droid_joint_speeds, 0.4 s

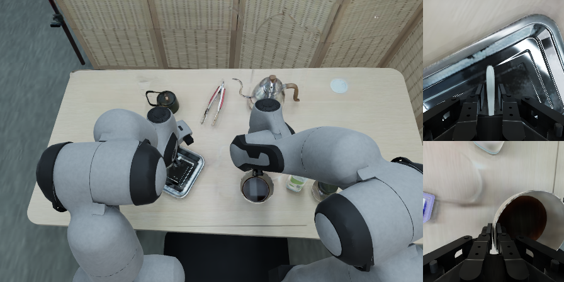R joints 9 3 12 -146 5 136 61, 371 -94 95, -22 -1 -97, -97 -1 22, 5. L joints 4 15 -8 -147 3 161 2, 441 214 25, -2 -1 -100, -80 -60 2, 22. Camera -32 53 1140, 45 1 -89, 2 -100 0

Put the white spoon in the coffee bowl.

[0.00, 0.00, 0.00, 0.00, 0.00, 0.00, 0.00, 0.99, -0.02, 0.00, 0.02, -0.01, -0.02, 0.00, 0.01, 0.74]
